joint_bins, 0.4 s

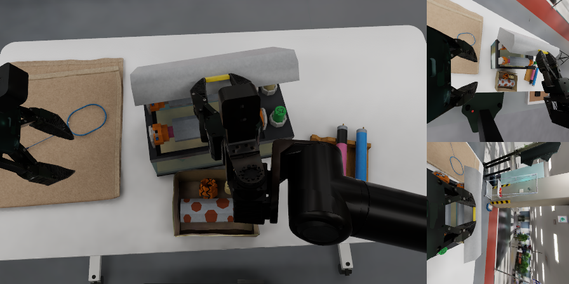R joints -49 -36 70 -124 -72 16 -74, 525 -6 269, 94 14 -31, 15 -99 0, 44. L joints -77 81 -75 -120 38 40 -61, 403 256 226, 6 -50 -87, -99 -16 2, 63. Camera 152 5 824, 41 0 -91, -2 -100 -1

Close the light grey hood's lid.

156 123 128 117 146 128 125 103 128 128 128 128 128 128 128 173
